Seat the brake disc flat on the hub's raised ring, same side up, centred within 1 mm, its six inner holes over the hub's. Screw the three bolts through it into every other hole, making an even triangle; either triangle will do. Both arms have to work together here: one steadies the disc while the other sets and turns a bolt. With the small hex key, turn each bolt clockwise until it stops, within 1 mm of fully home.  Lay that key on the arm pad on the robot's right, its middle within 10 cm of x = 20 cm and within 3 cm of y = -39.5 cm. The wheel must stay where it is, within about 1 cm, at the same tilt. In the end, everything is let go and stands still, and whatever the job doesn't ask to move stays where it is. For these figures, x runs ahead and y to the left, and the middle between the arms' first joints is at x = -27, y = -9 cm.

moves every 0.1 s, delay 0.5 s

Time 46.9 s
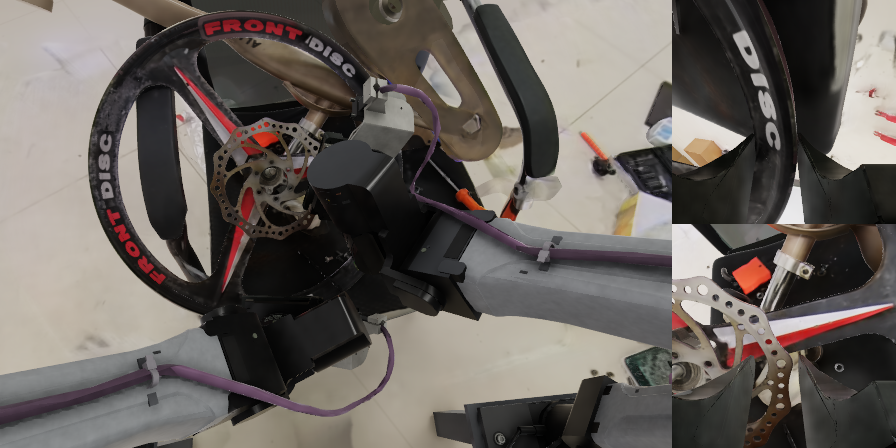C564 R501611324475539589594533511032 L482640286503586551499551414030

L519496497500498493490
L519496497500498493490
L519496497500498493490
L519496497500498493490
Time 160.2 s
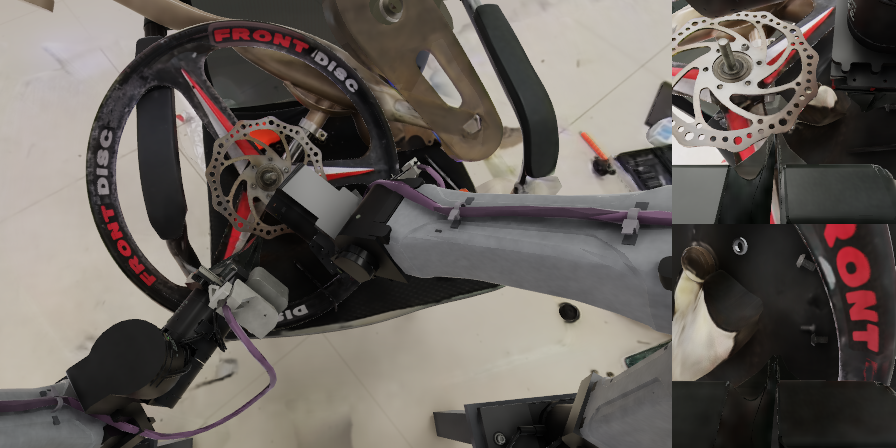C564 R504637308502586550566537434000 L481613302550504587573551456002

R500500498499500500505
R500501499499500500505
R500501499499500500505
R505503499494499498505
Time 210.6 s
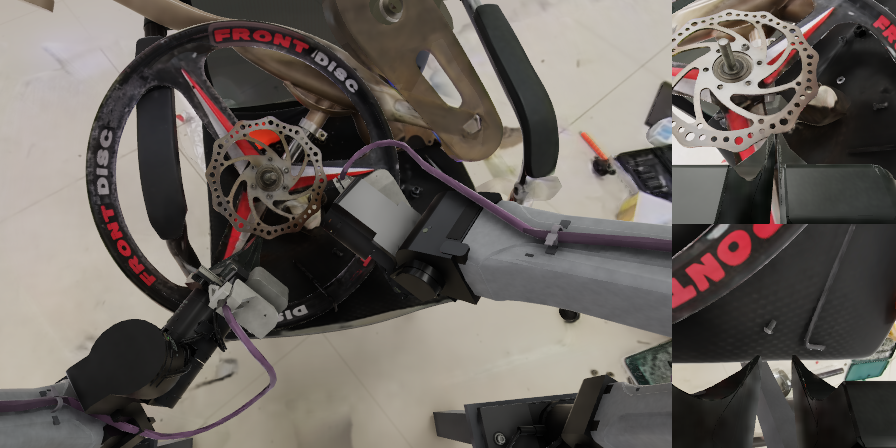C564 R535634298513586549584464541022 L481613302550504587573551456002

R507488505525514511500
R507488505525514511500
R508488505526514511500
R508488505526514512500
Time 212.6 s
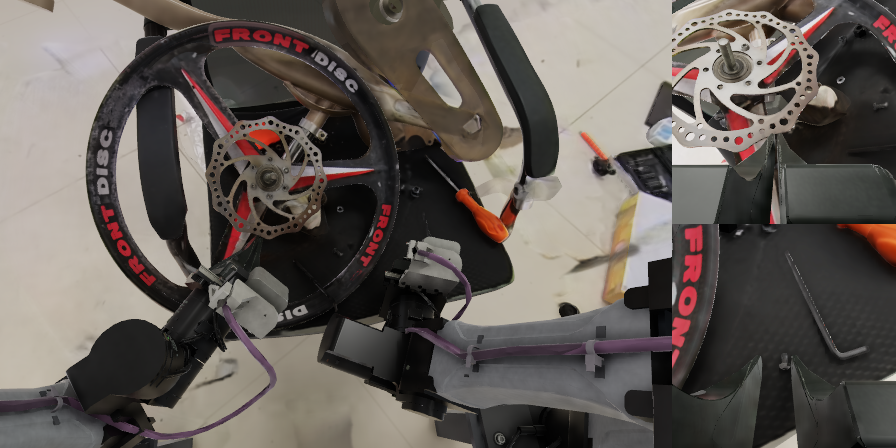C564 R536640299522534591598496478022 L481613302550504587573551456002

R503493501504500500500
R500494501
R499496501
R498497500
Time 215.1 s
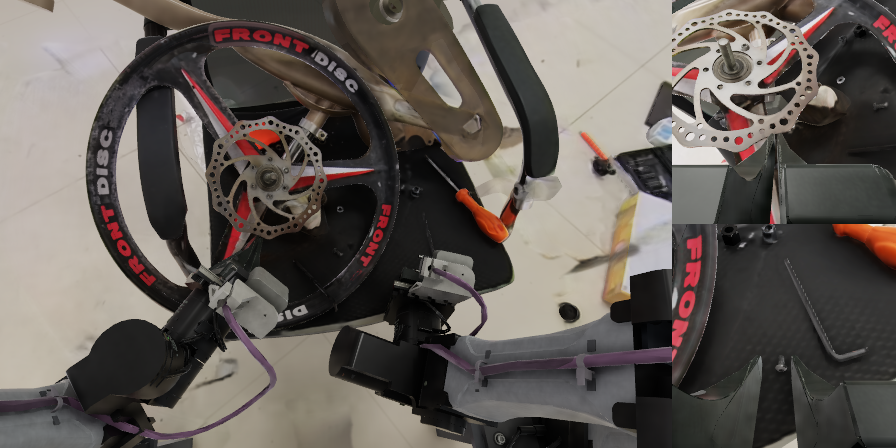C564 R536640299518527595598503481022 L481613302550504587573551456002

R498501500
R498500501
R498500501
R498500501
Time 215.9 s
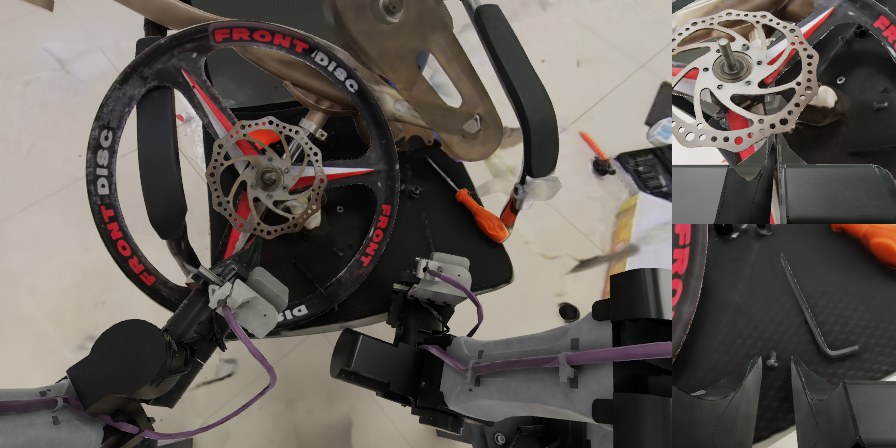C564 R538642298518528594598498481022 L481613302550504587573551456002

R498499501
R498499500
R498499500
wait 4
R500501500
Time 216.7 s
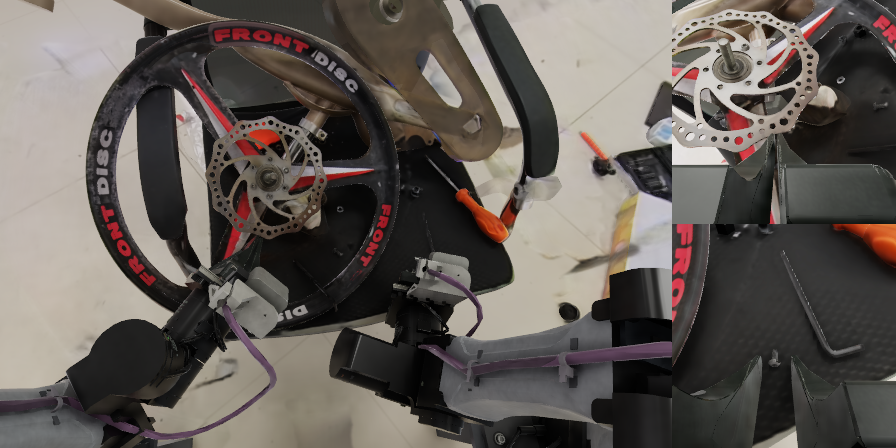C564 R537642299518528594598499481022 L481613302550504587573551456002

R500502500500500499500
hold
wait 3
R501500500500500499478
R501500500500500499478
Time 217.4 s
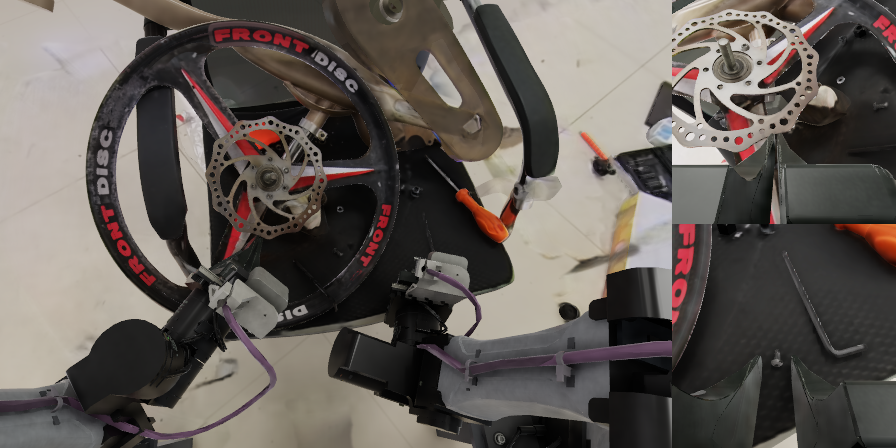C564 R537642299518528594598499481022 L481613302550504587573551456002

R501500500500500500492
R501500500500500500493
R501500500500500499493
R501500500500500499493
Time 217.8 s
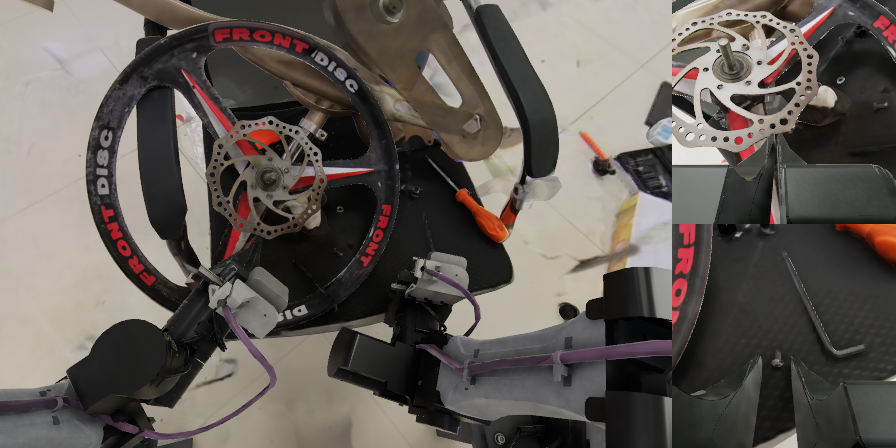C564 R537642299518528594598499481009 L481613302550504587573551456002

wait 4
R499497500500500502493
R497493501501500504493
R495490502501500505493
R493487502502500507493
R493480502499500507493
R493474502496500507493
R487475503491500512493
R482479506486500516493
R481485506482500516493
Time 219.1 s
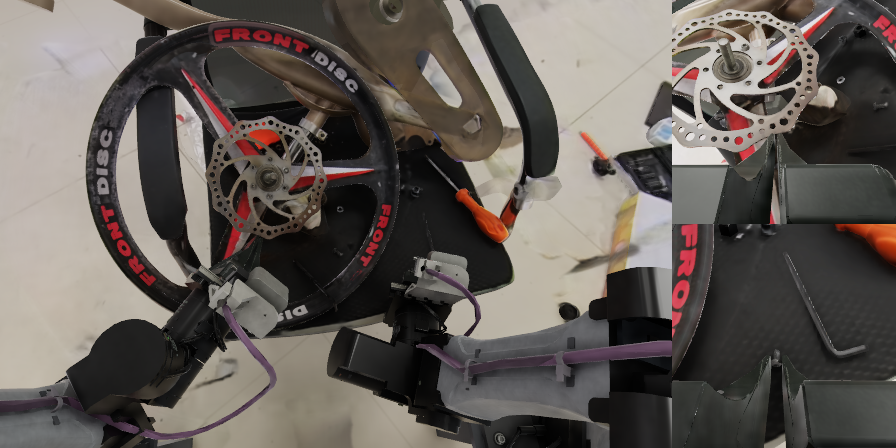C564 R536641299518528594598501481008 L481613302550504587573551456002

R480488504480499516493
R478488503479498516493
R477487502479497517493
R474483503479496518493
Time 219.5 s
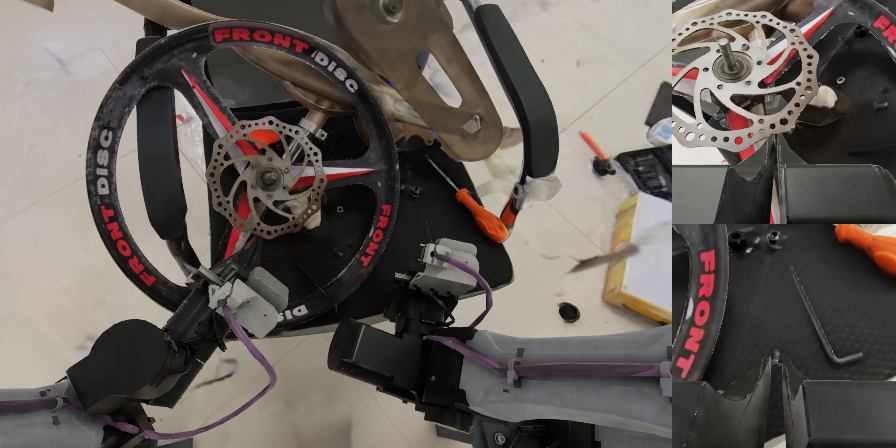C564 R535634300516535592598506480008 L481613302550504587573551456002

R472481503480496519493
R467476504480496520493
R464473505481495520493
R459468507482495521493
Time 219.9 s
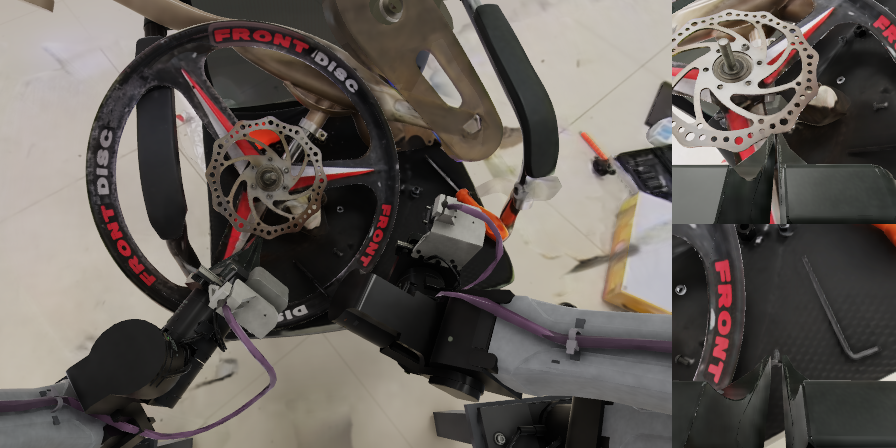C564 R531630301513556582596513476008 L481613302550504587573551456002

R458467507482494521493
R454465508482494520493
R451462509482493520493
R447457510485494519493
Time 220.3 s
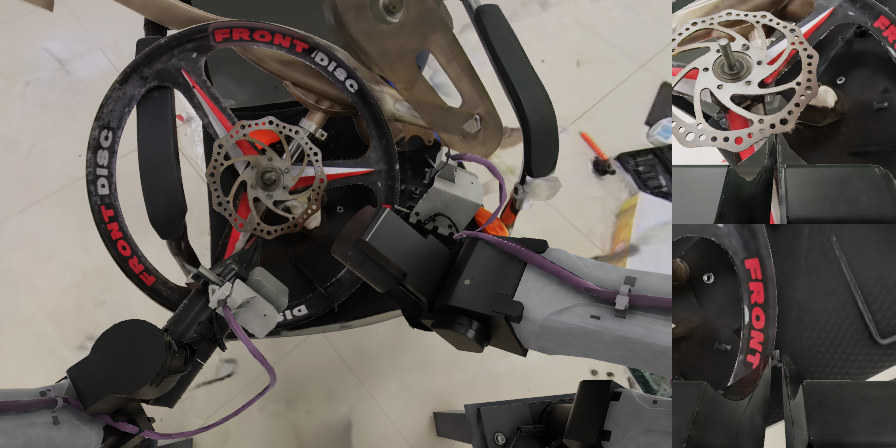C564 R524624303503573569594522473008 L481613302550504587573551456002

R447454511487495518493
R447454511489496517493
R448453513490497516493
R453465515491498514493
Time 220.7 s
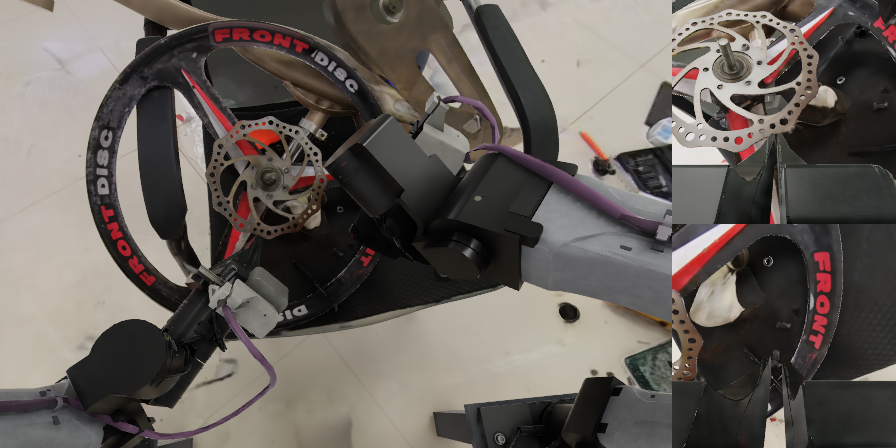C564 R512613307487583555590533471008 L481613302550504587573551456002

R460477515493498512493
R470488513493499509493
R481498510495500507493
R487502509497500506493
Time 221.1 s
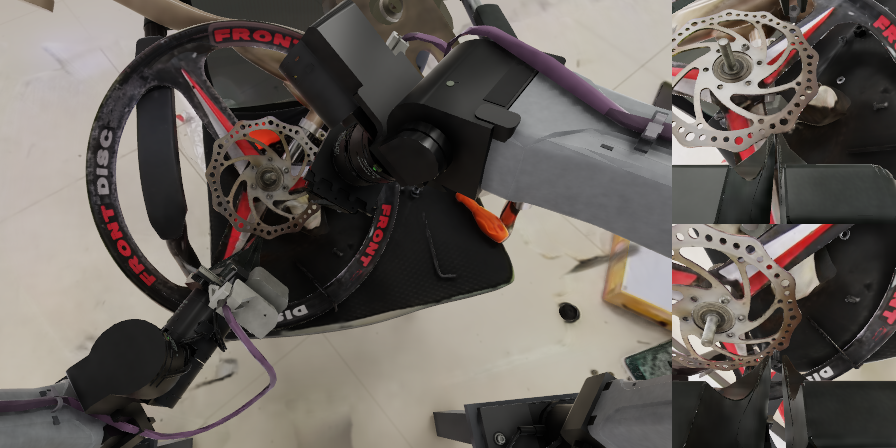C564 R496599312474586543586541471008 L481613302550504587573551456002

R491504508498500505493
R492505508498500504493
R494504507499500503493
R495503506499501503493
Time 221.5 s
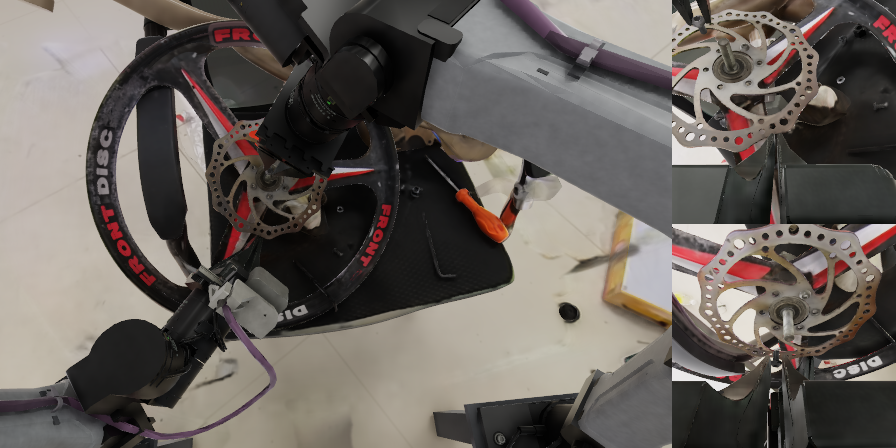C564 R485595316467587538584545470008 L481613302550504587573551456002

R495502507499501504493
R495504507499500503493
R496506507
R496505505
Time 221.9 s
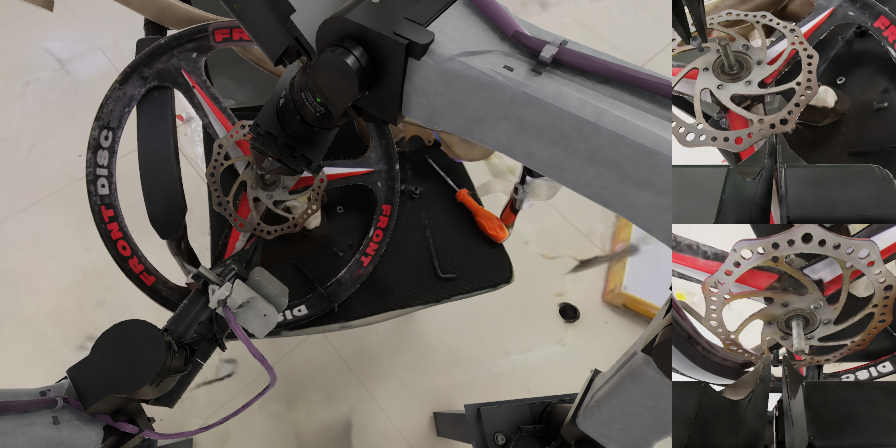C564 R483598318466587537583546469008 L481613302550504587573551456002

R497501504499500503493
R497499504499501503493
R498498503499501503493
R498498503499500503493
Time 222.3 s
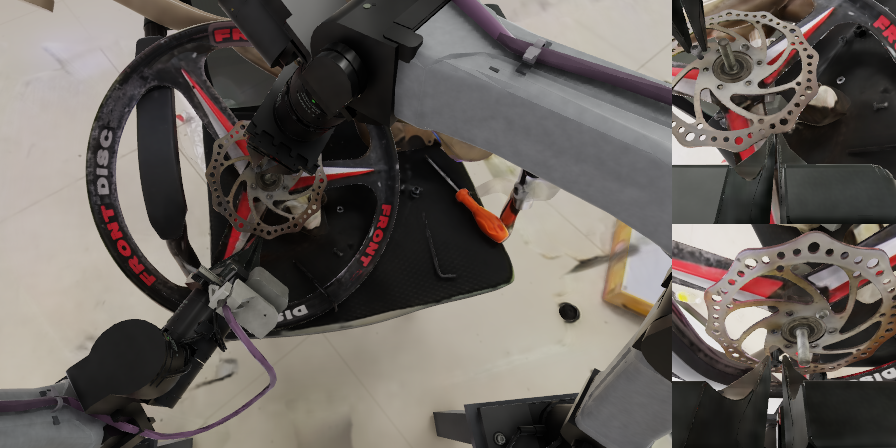C564 R482600319466586537583546469008 L481613302550504587573551456002

R499498503
R499498503
R499499502
hold
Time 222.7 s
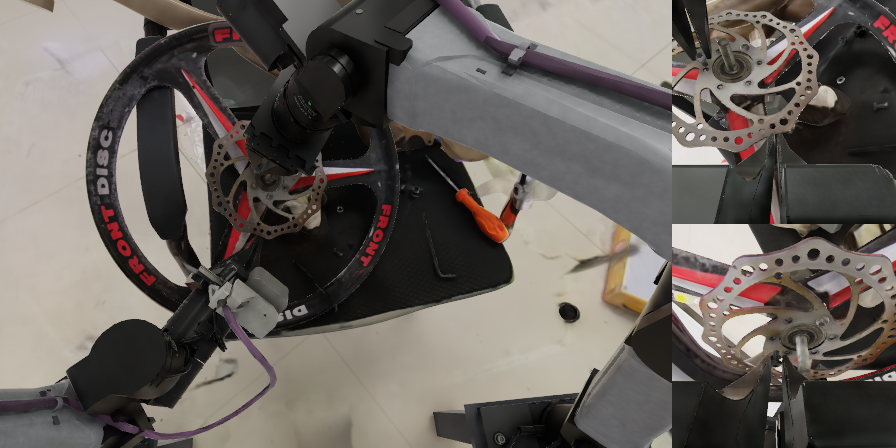C564 R482601319466586537583546469008 L481613302550504587573551456002

hold
hold
hold
hold
R499502500499500497493
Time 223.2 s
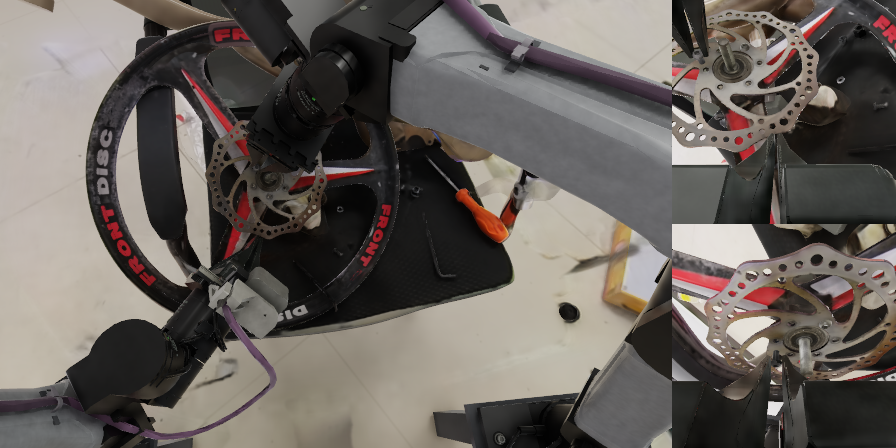C564 R482600320464586536582548469008 L481613302550504587573551456002

R497503501498500494493
R496503503497501492493
R495500505498501493493
R495496504501501496493
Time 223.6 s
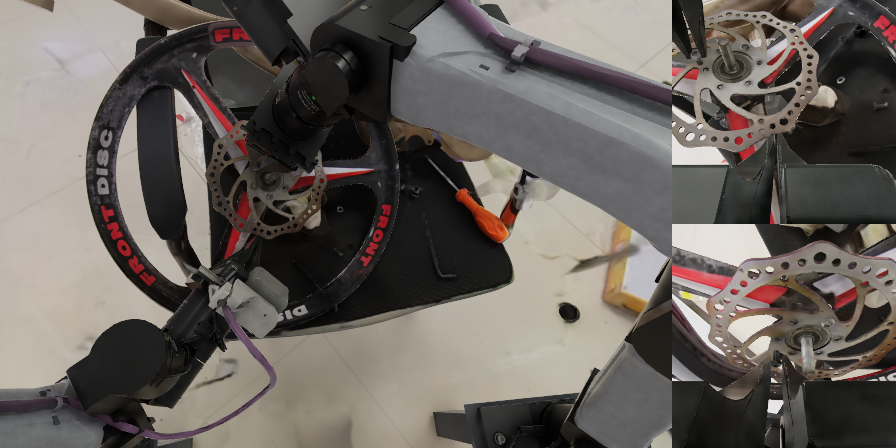C564 R481600320463586536582548469008 L481613302550504587573551456002

R496495503502500498493
R498495502503500499493
R499497500
R499497500
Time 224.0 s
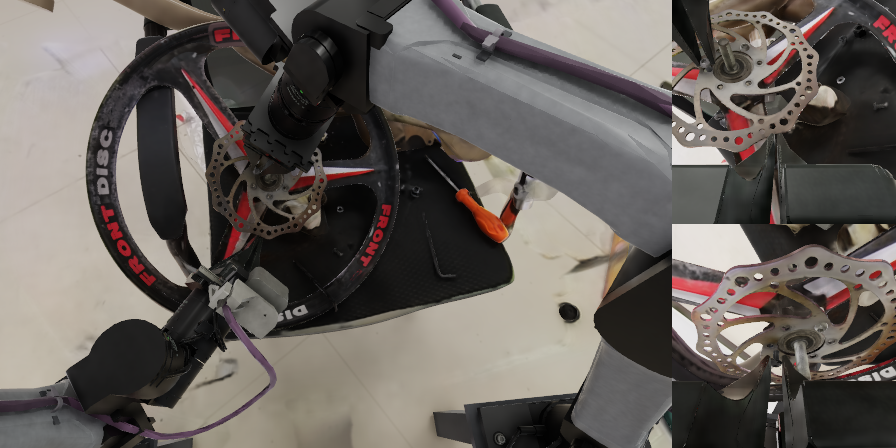C564 R481603320470590531585540466008 L481613302550504587573551456002

R499497500
R499497500
R500497500
hold
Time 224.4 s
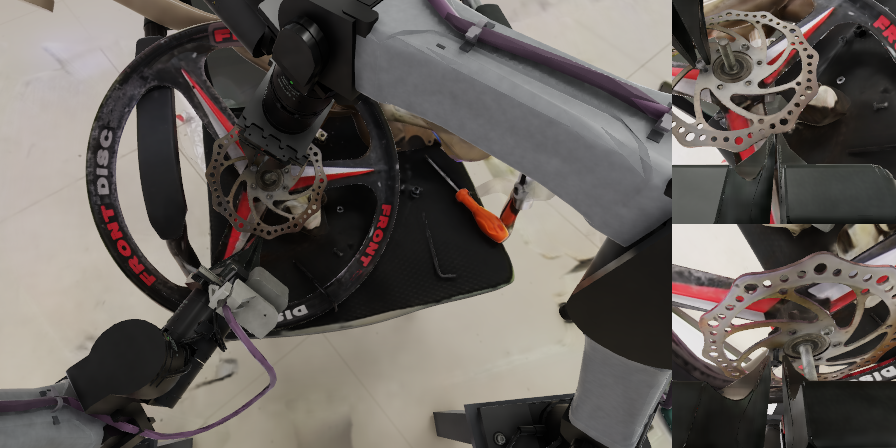C564 R481602321470590531585540466008 L481613302550504587573551456002

R499499498
R498499498
R498499498
hold
